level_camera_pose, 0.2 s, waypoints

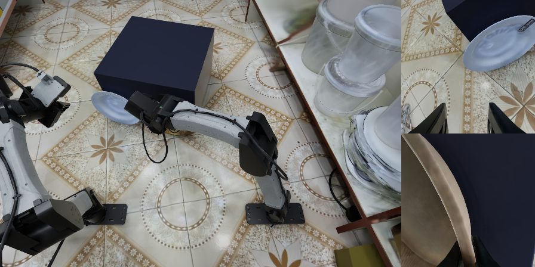R -89 621 511, 13 52 84, 19 -85 50, 7. L -413 532 438, 12 64 76, 78 41 -47, 35. Camera 829, 1 85 53, 100 -1 0
R478655378513552584519415550007 L397633360512564576578541453035

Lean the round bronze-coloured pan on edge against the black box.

R480656378512554583519416551000
